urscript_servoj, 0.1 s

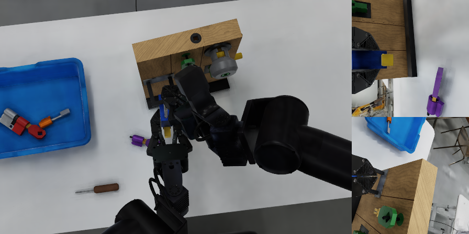R joints -46 -33 68 -103 -80 34 -41, 495 25 246, 59 38 -72, 47 -88 -7, 0. L joints -21 19 -70 -76 -132 7 -52, 476 35 112, 88 -1 -47, 2 100 2, 28. Camera 233 38 1178, 22 -2 -98, -11 -99 0
servoj([-0.7951, -0.5725, 1.1882, -1.7937, -1.3979, 0.5999, -0.7111]) # right
rq_move(255) # right
servoj([-0.3704, 0.3299, -1.2273, -1.3233, -2.3102, 0.1261, -0.9114]) # left
rq_move(186) # left

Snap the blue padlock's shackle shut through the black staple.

servoj([-0.7709, -0.5326, 1.1813, -1.7251, -1.3379, 0.6033, -0.6585]) # right
rq_move(255) # left
